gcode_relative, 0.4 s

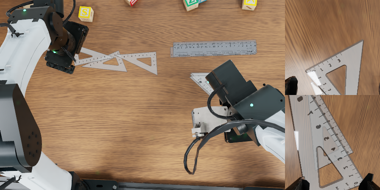R 189 -119 70, 1 1 -100, 99 13 1, 55. L 354 275 32, 3 0 -100, 95 -31 3, 75. Camera 139 2 851, 13 11 -99, 3 -99 -11

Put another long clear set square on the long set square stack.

T1 G91 G1 X0.0 Y0.0 Z0.0 A0.0 B0.0 C0.0 S51.9
T2 G91 G1 X0.0 Y0.4 Z-2.6 A0.2 B-0.2 C0.0 S74.6
